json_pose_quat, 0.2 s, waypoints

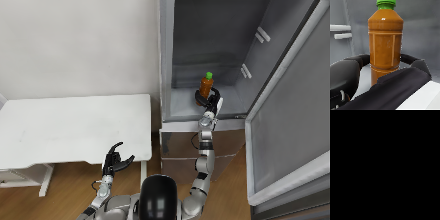R 574 -218 423, 89 44 11, 44 -90 -2, 59, tips -2 72 196, 1 151 198, -6 101 122, -28 105 122, -47 110 119. L 282 191 236, 71 -69 15, 70 72 -1, 94, tips 19 52 197, 23 165 202, 23 99 124, 44 101 121, 65 103 122. Camera -104 -36 1087, 62 3 -78, 6 -100 1
{"right": {"position": [0.574, -0.218, 0.423], "rotation": [0.176, -0.652, -0.143, -0.724], "gripper": 0.059, "thumb": [-0.002, 0.072, 0.196], "index": [0.001, 0.151, 0.198], "middle": [-0.006, 0.101, 0.122], "ring": [-0.028, 0.105, 0.122], "little": [-0.047, 0.110, 0.119]}, "left": {"position": [0.282, 0.191, 0.236], "rotation": [0.703, 0.241, 0.604, -0.287], "gripper": 0.094, "thumb": [0.019, 0.052, 0.197], "index": [0.023, 0.165, 0.202], "middle": [0.023, 0.099, 0.124], "ring": [0.044, 0.101, 0.121], "little": [0.065, 0.103, 0.122]}}

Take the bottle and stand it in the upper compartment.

{"right": {"position": [0.574, -0.219, 0.425], "rotation": [0.170, -0.656, -0.148, -0.720], "gripper": 0.094, "thumb": [-0.002, 0.059, 0.197], "index": [0.002, 0.164, 0.200]}, "left": {"position": [0.279, 0.188, 0.230], "rotation": [0.695, 0.247, 0.611, -0.289], "gripper": 0.101, "thumb": [0.019, 0.053, 0.197]}}
